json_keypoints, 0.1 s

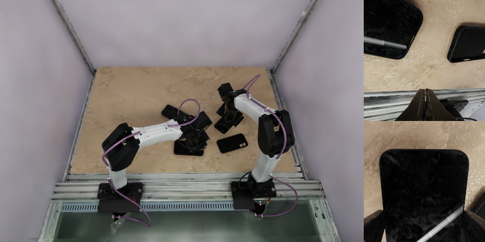R 346 -227 69, 15 -16 -97, -70 -72 1, 71. L 181 -80 95, -3 -45 -89, 44 -81 40, 0. Camera -172 34 970, 49 -1 -87, -1 -100 1
{"right": {"points": [327.4, -207.0, 186.2, 377.7, -193.8, 68.9, 314.3, -259.2, 69.7]}, "left": {"points": [185.0, -25.9, 202.2, 185.2, -88.4, 99.3, 176.4, -72.3, 91.4]}}

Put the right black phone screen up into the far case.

{"right": {"points": [293.3, -201.4, 185.6, 341.3, -207.1, 68.6, 271.2, -247.4, 69.7]}, "left": {"points": [185.9, -26.6, 199.0, 185.6, -88.5, 95.7, 176.8, -72.3, 88.0]}}
